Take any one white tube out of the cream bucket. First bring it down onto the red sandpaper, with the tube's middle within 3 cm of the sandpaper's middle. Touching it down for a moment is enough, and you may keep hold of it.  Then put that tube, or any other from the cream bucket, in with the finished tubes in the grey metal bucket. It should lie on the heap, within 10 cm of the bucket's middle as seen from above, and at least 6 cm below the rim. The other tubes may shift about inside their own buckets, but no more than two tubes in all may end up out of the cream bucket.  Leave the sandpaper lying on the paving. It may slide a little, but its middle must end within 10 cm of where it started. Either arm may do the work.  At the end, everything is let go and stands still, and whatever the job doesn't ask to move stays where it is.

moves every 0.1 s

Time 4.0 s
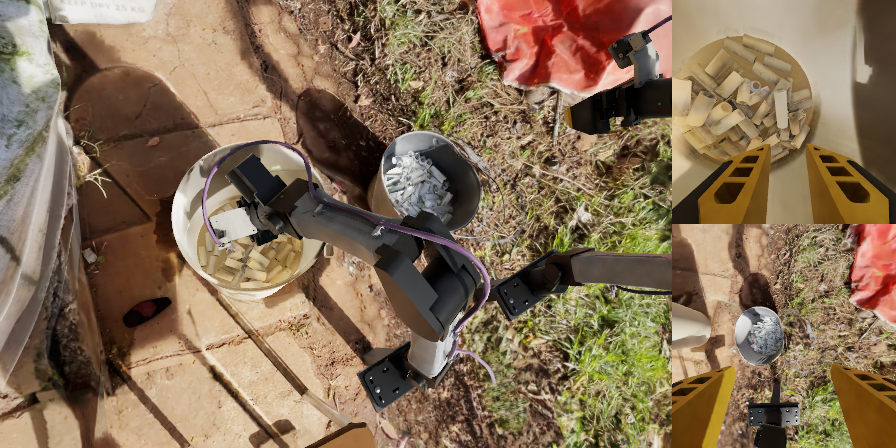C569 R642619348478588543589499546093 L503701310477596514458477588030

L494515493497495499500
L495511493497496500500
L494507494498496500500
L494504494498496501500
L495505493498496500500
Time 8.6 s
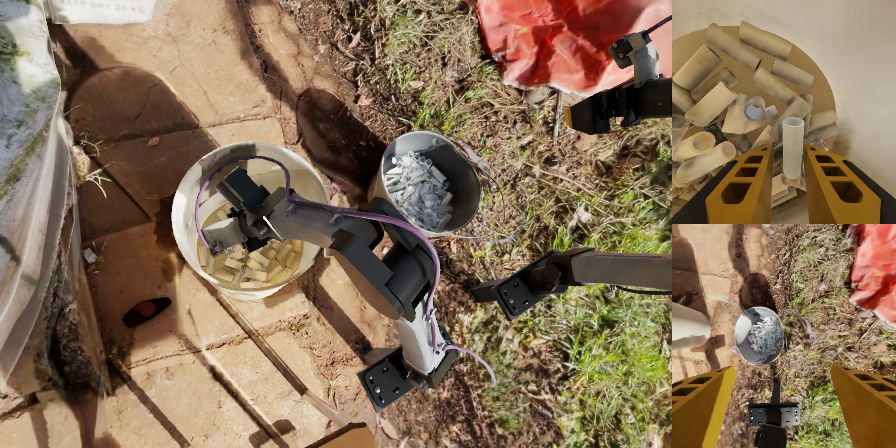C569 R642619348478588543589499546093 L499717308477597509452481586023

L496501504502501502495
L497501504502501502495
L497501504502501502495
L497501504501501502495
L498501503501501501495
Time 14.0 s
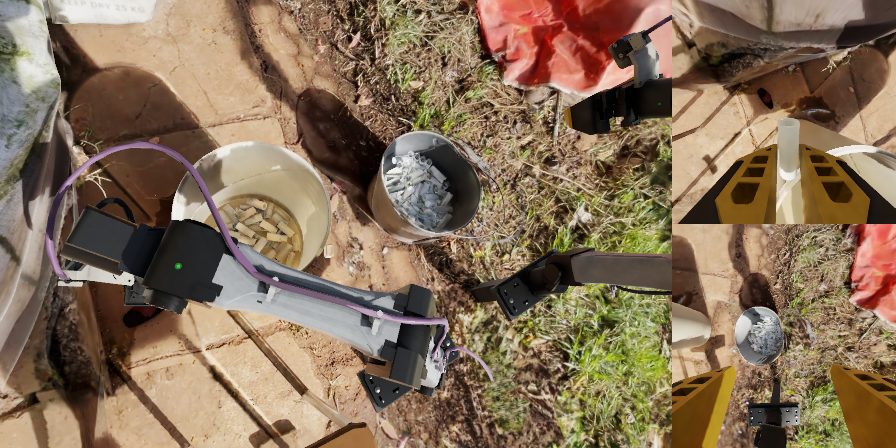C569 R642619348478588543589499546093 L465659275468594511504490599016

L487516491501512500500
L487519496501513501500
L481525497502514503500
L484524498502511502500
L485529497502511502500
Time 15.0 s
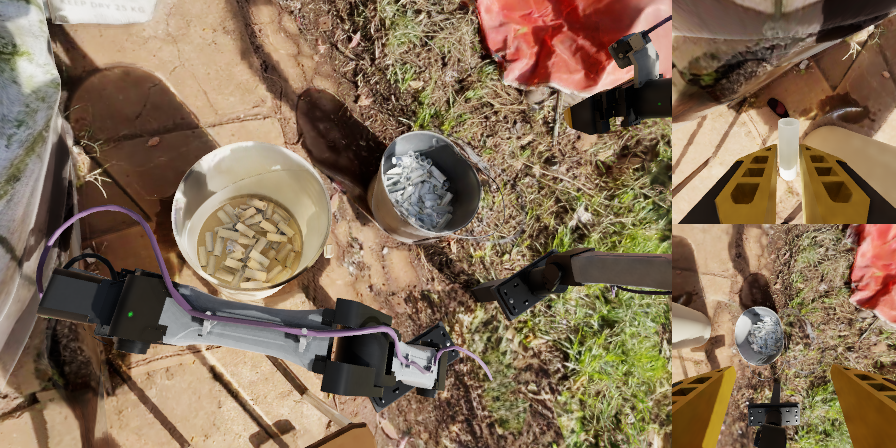C569 R642619348478588543589499546093 L455681266469594512524496597016

L488538504502511505500
L491532504503509504500
L492534505502509503500
L491533505502510504500
L490538506502510505500
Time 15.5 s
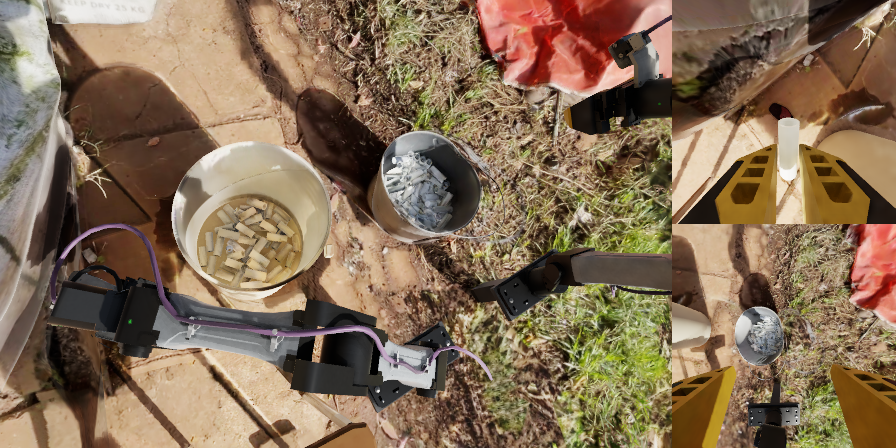C569 R642619348478588543589499546093 L452695265467594513533499594016

L495532506503509504500
L496535506503508504500
L494535506502508505500
L492539507502509505500
L494532507502508504500
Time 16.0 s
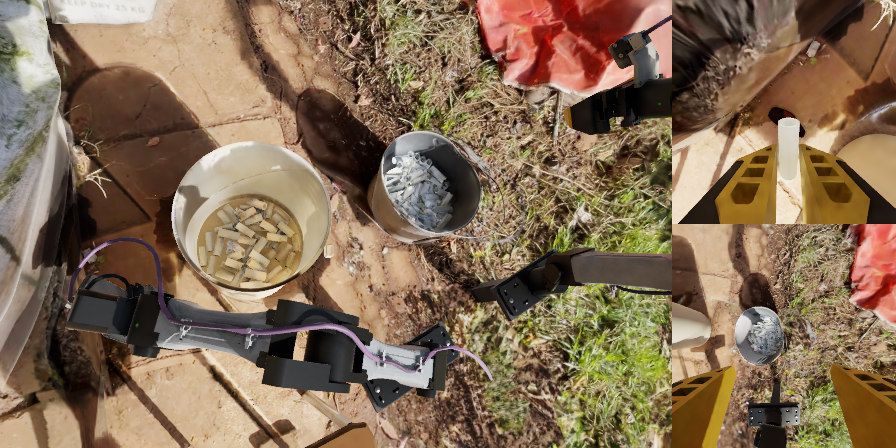C569 R642619348478588543589499546093 L451711265466593513540502591016

L497534506502507503500
L497532506503507504500
L496533507503506504500
L498531506503506503500
L499527507503505502500
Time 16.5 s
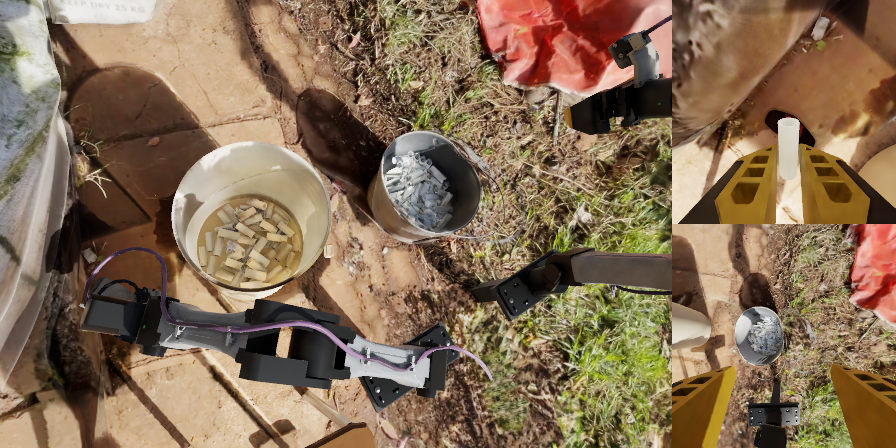C569 R642619348478588543589499546093 L451724265465593514545504589016

L499520507503504502500
L499515507504503502500
L499512507504503502500
L500511507504503501500
L501511507504503501500
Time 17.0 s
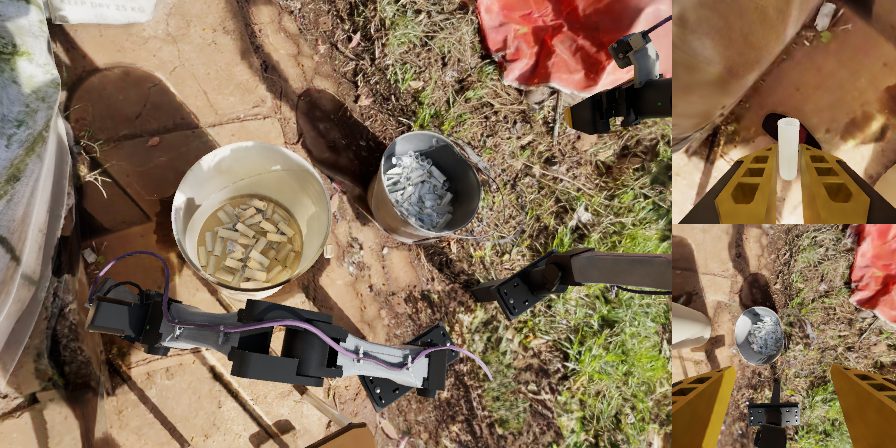C569 R642619348478588543589499546093 L450730265463592514546505588016

L502512507504503500500
L501511507504502500500
L501509507504502500500
L500505507504502501500
L499501507504502501500
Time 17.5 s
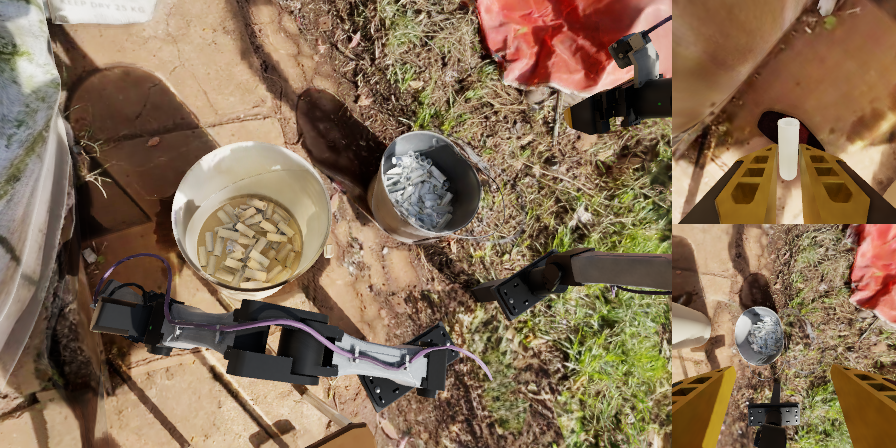C569 R642619348478588543589499546093 L451734265464592514547505588016

L499499507504502501500
L500500507504502501500
L500500507504502501500
L500500507504502500500
L501500507504502500500
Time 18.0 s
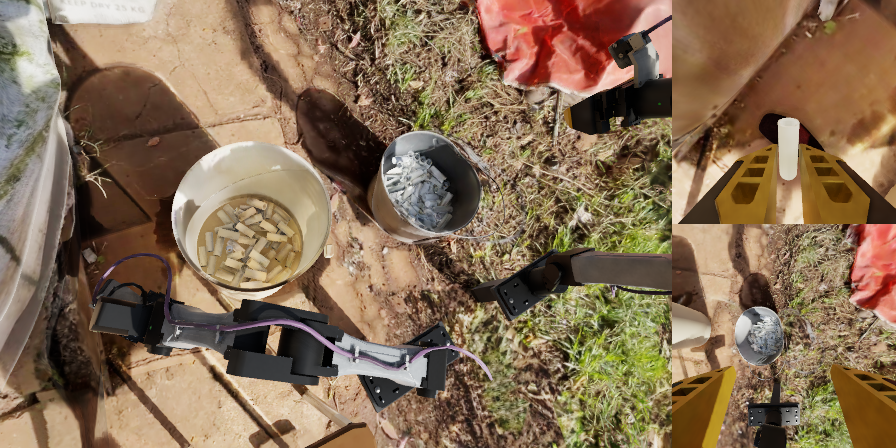C569 R642619348478588543589499546093 L450733265463592514547506588016

L502500507504502500500
L502501507504502500500
L502501507504502500500
L502501507504502500500
L502501507504502500500
L502501507504502500500
L503501506503502499500
L503501505503502499500
L503501505503502499500
L503501505503502499500
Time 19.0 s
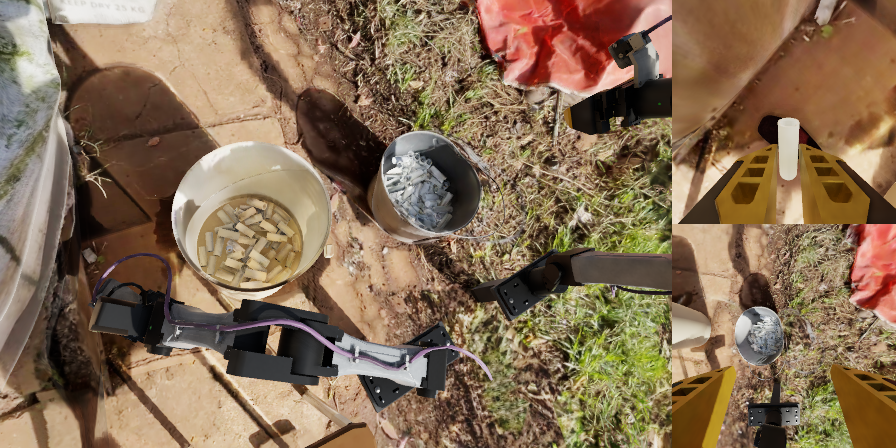C569 R642619348478588543589499546093 L450733265462591515547505588016

L503501504
L503502504
L503502504
L503501504
L503502504
L503502504
L503502504
L503501504
L502504505
L501507505
L501510505
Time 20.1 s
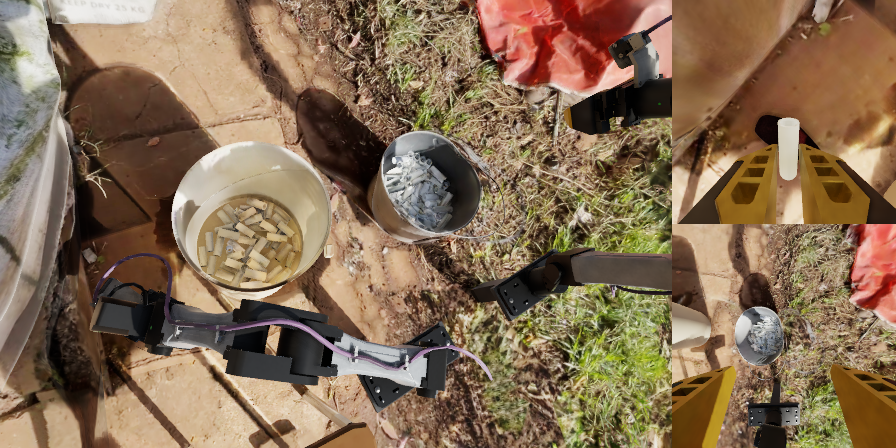C569 R642619348478588543589499546093 L451735266464592516548504588016

L498510506
L495507507
L491503509
L490499509502501503500
L490499509502501503500
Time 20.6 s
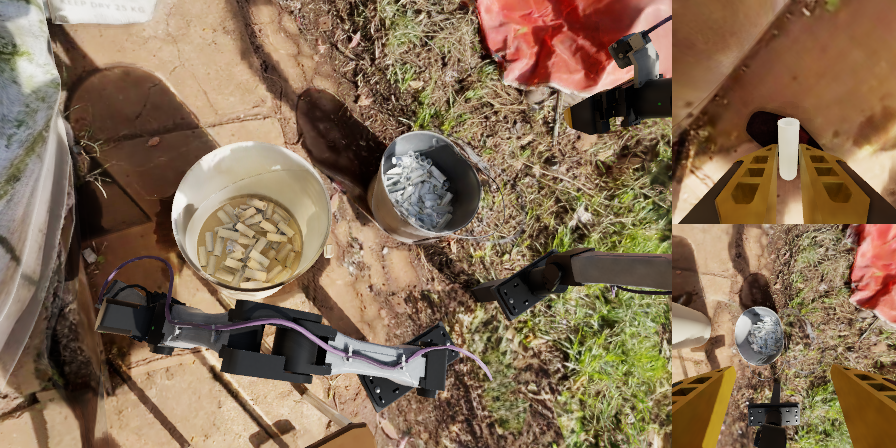C569 R642619348478588543589499546093 L452740266465592516548503588016

L491500508502501503500
L492502508502500503500
L494503508
L493503508
L493504507
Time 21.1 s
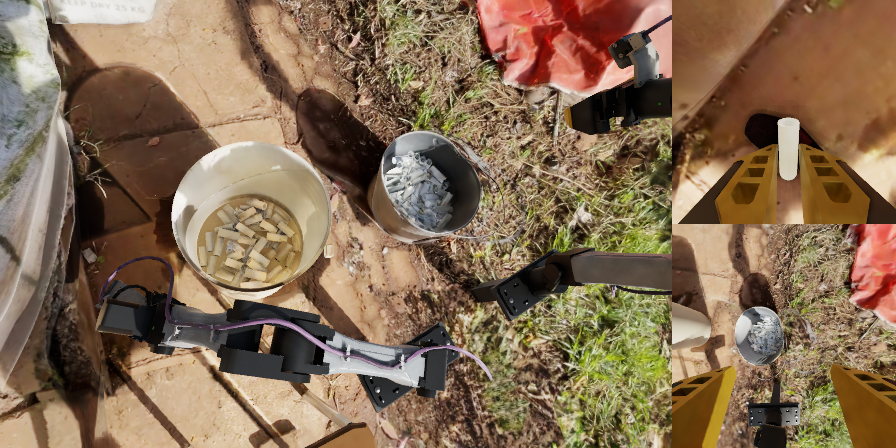C569 R642619348478588543589499546093 L451741266465592516548503588016

L500500500500500500500
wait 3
L499498503
L498496504
L495496506
L493496508
L493496509
L496500507
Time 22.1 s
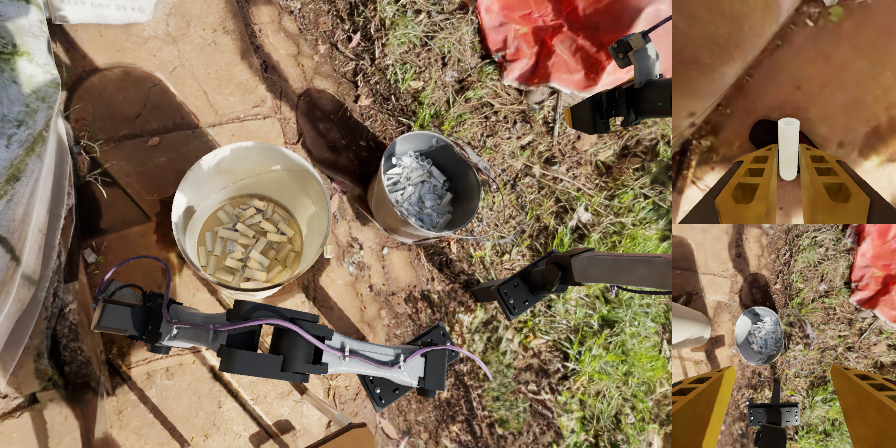C569 R642619348478588543589499546093 L449740266463592516548504588016

L500504506
L501506506
L501505506
L502505506
L502505506
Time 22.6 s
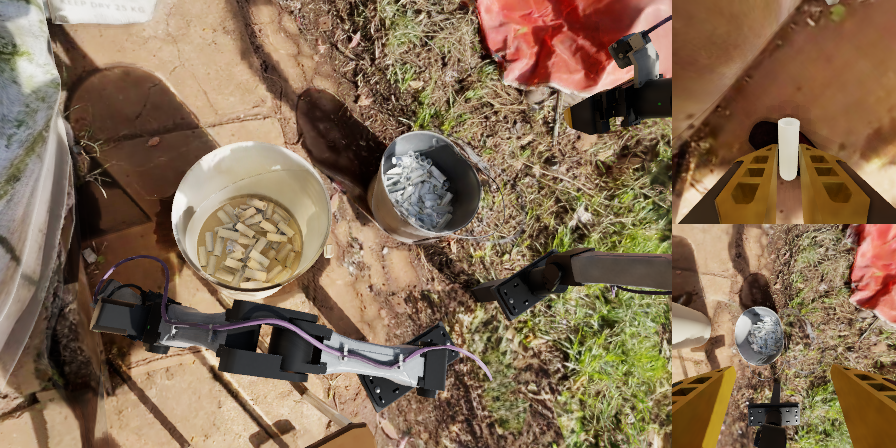C569 R642619348478588543589499546093 L448741266464592516548503588016

L502504506
L502504506
L502504506
L502504506
L502505506
L502504506
L502504505
L501504505
L503492505
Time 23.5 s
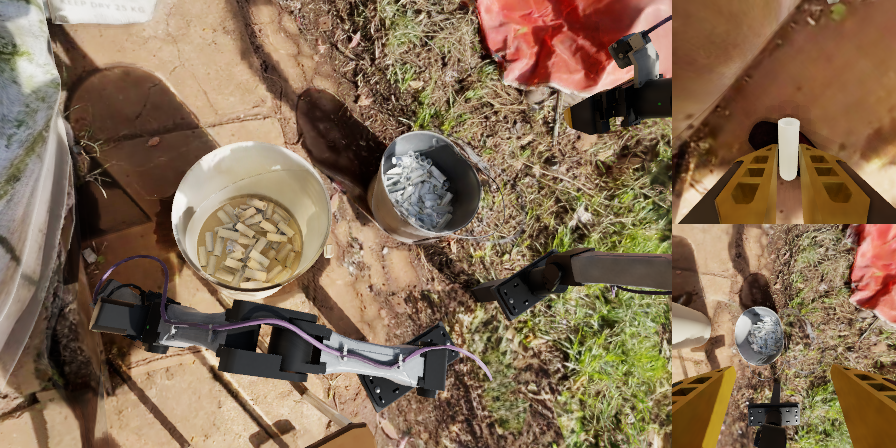C569 R642619348478588543589499546093 L448741266464592516548503588016

L503481505500500500500
L513466501501501500500
L522451496502502500500
L534436490503503499500
L531422486505503503500
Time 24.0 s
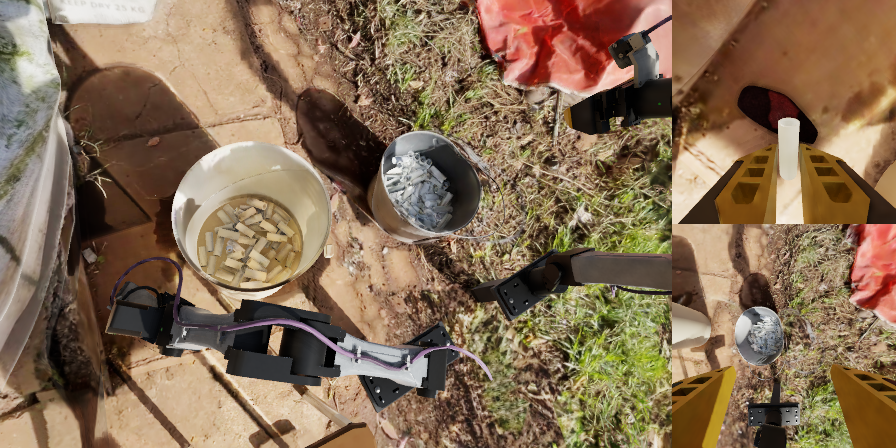C569 R642619348478588543589499546093 L461736265471594516549500587016

L515430490505503506500
L518434485505503506500
L528441482505504504500
L548442480505505501500
L549436480506505502500
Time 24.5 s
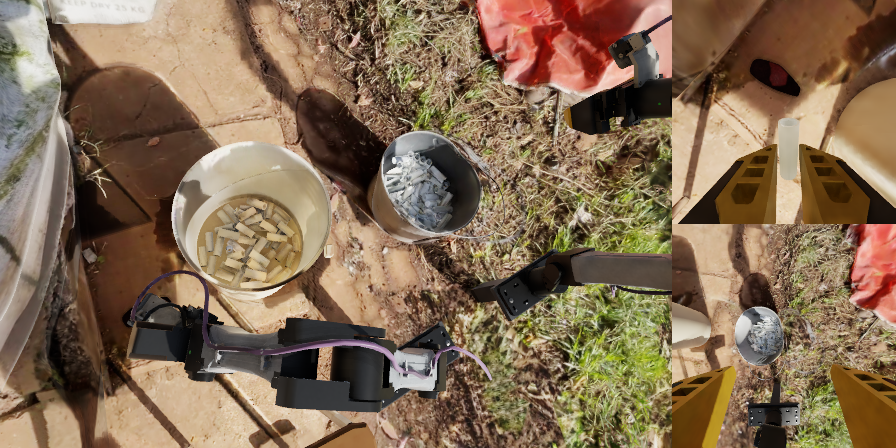C569 R642619348478588543589499546093 L475718257472594520550497587016

L550434483506505503500
L553437486506505503500
L560443490505506501500
L564448493505506499500
L560456498504506499500
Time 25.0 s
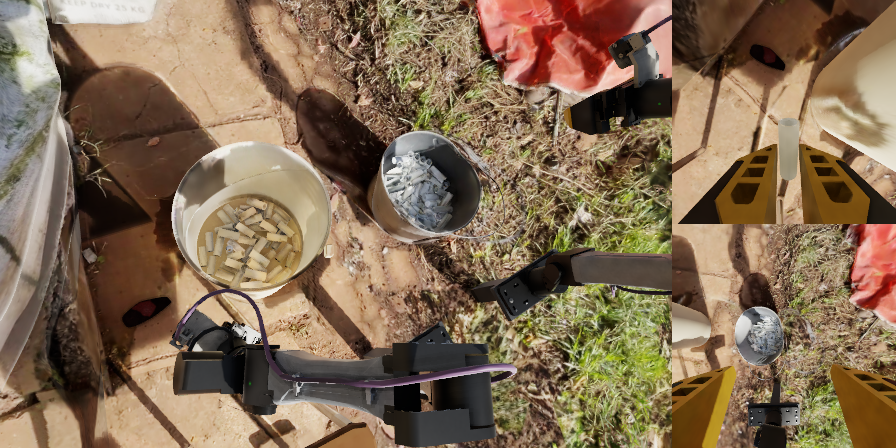C569 R642619348478588543589499546093 L495697251470592524553494585016

L555462502503505498500
L552469505503505498500
L541477505503504498500
L542480508503504498500
L544480511502504497500
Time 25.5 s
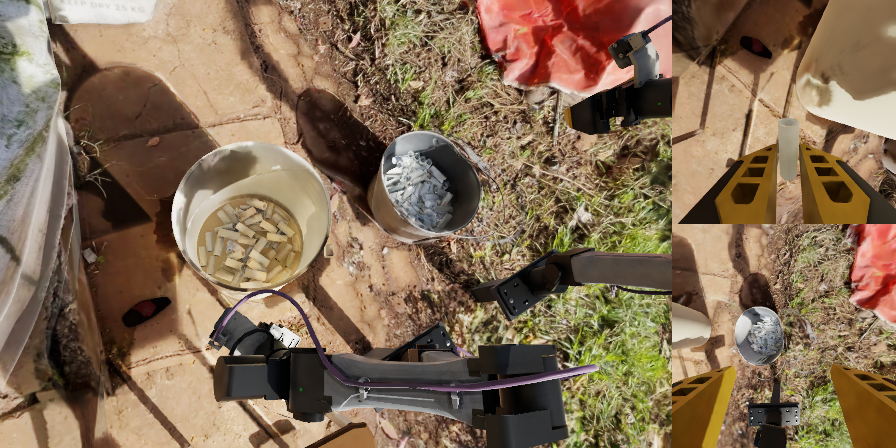C569 R642619348478588543589499546093 L509689252472592526555493583016

L550478514502504498500
L542480513502504498500
L542485516501503497500
L544489519500502496500
L551490522499502495500
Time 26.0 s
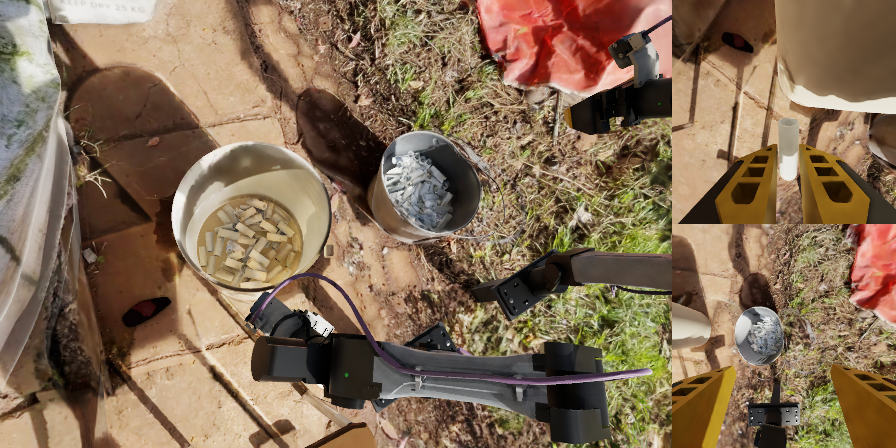C569 R642619348478588543589499546093 L523683258475593528560492579016

L542490514499500496500
L540493512498498496500
L541497514497498496500
L548499519497499496500
L538498512498497497500
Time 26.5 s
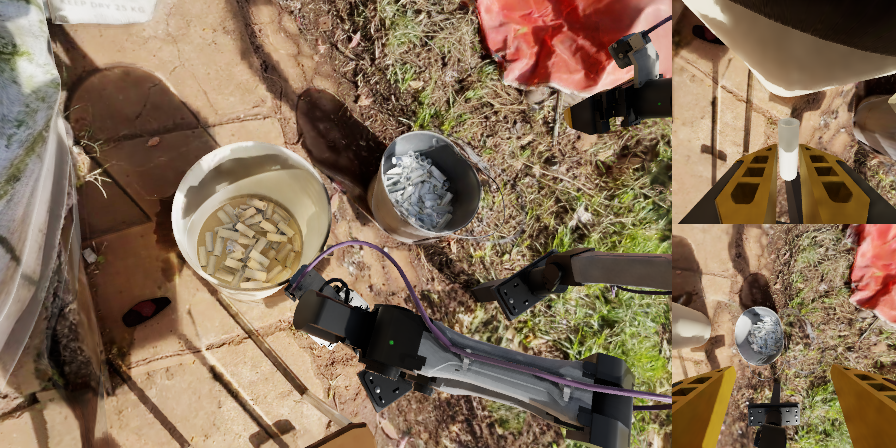C569 R642619348478588543589499546093 L537680268479594528565492576016

L535500510497496497500
L536502512497495497500
L542504517496497498500
L533503510497495498500
L528503509497494499500
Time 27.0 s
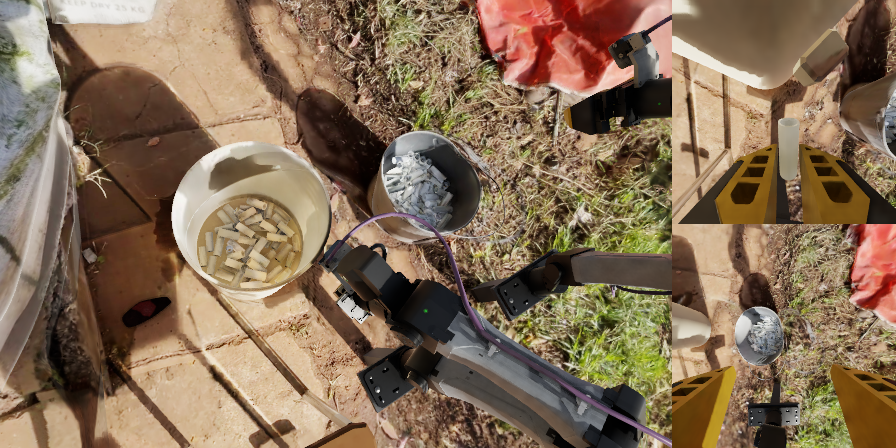C569 R642619348478588543589499546093 L551681277483595527568491573016

L527505511497493499500
L533506518497495499500
L524505512498494500500
L518507513497492500500
L517507518498493501500
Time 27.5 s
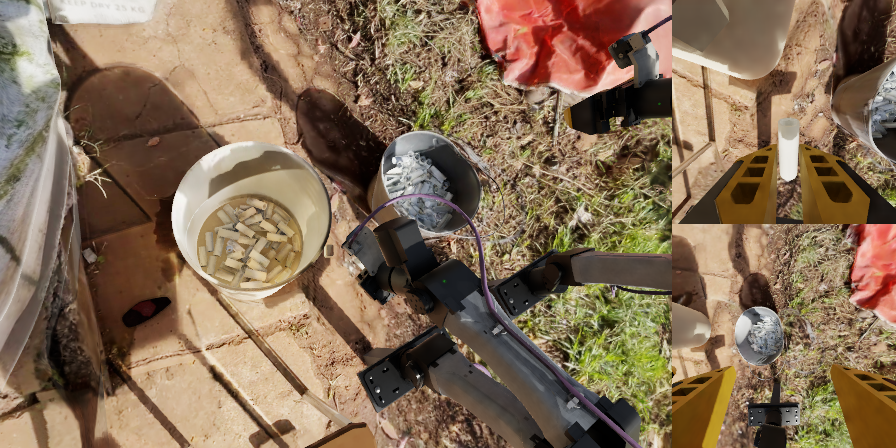C569 R642619348478588543589499546093 L563684285488597521568493573016

L521507527499495501500
L513500525502495503500
L509496530504494503500
L509495536505495503500
L515498542504497503500
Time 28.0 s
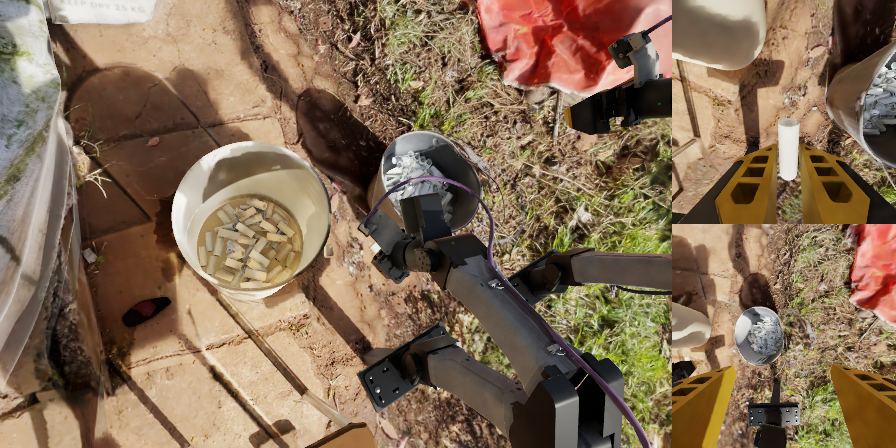C569 R642619348478588543589499546093 L573689294491598515570495572016

L511497533505496503500
L511497533505496503500
L512497535504496502500
L517500541503498501500
L512498534504498501500
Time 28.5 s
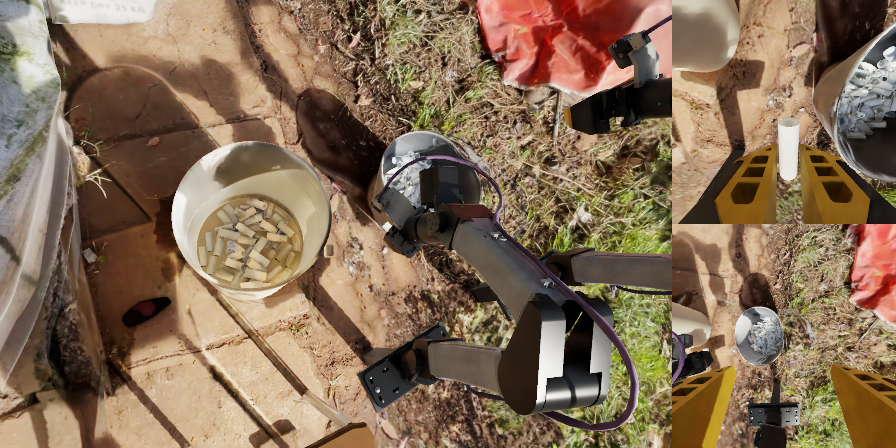C569 R642619348478588543589499546093 L581693306492599513570496571016

L512498532504498501500
L514499533503498501500
L519502539502500501500
L515500531503499501500
L515501530503499500500
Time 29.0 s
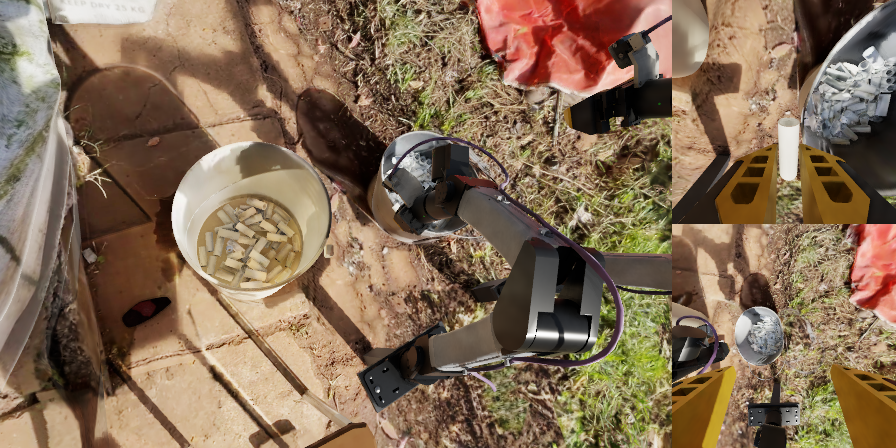C569 R642619348478588543589499546093 L588696318494599512571496570016

L516502530502499500500
L521505536501500499500
L518503528
L519504525501500499500
L522506525500500498500
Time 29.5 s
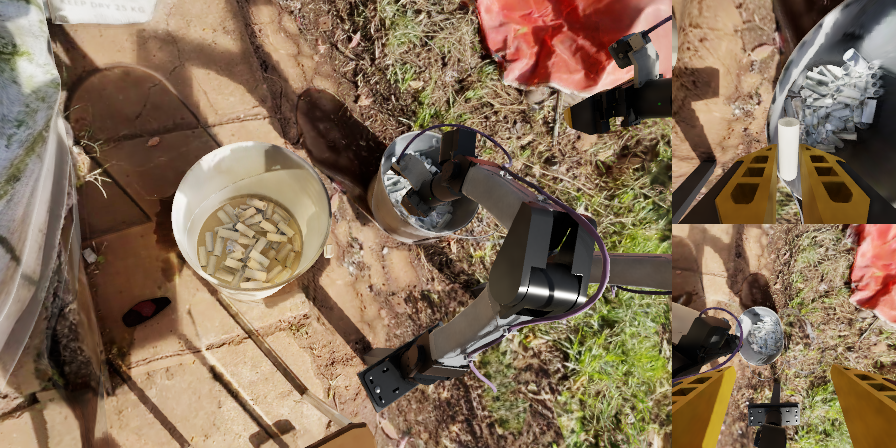C569 R642619348478588543589499546093 L596701330495599512573496569016

L527510529500501498500
L522507521
L522509518499501498500
L523511519499500497500
L527516523499501497500
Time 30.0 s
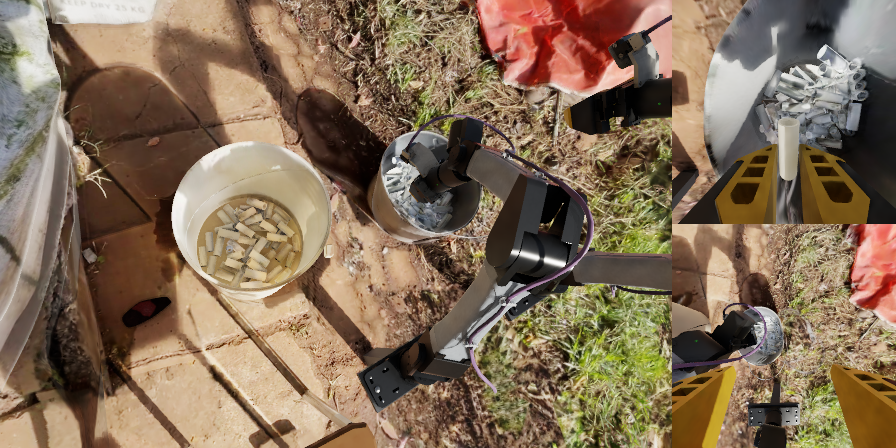C569 R642619348478588543589499546093 L605709340497599511574495567016

L523512514498501497500
L523514512498501497500
L522516513498501497500
L522519514498501497500
L516513507
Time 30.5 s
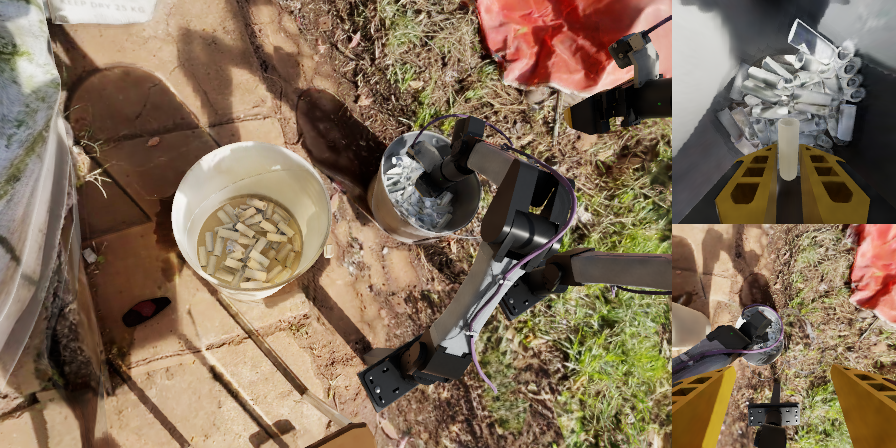C569 R642619348478588543589499546093 L613719346499600508576495565016

L511511503
L507509503
L506510505
L506511504
L506505504
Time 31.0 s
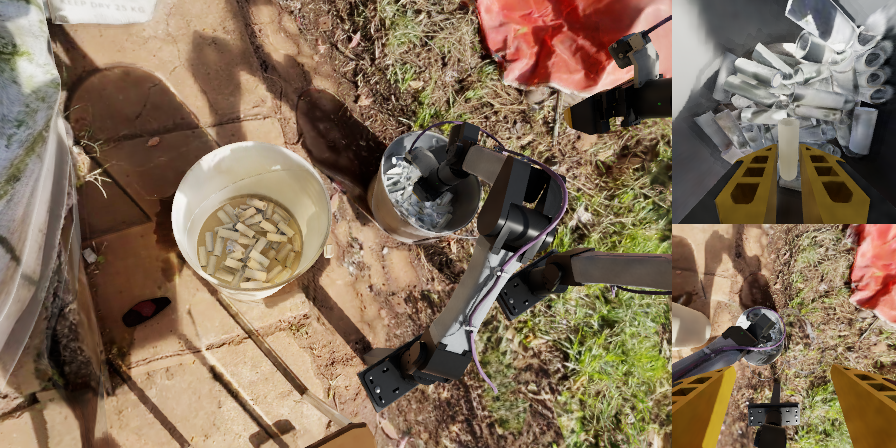C569 R642619348478588543589499546093 L614726345500600506576497565016

L506502505
L505500505
L505502505
L504503503
L504503502
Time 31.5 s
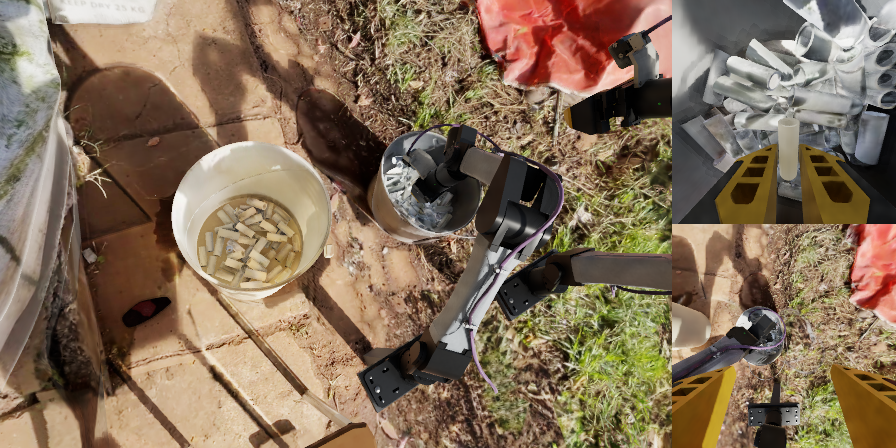C569 R642619348478588543589499546093 L615729346500600506576496565016

L504502503
L504499503
L504499503
L504498502
L504498501
L504498501
L504498501
L504498501
L504498501
L504498501
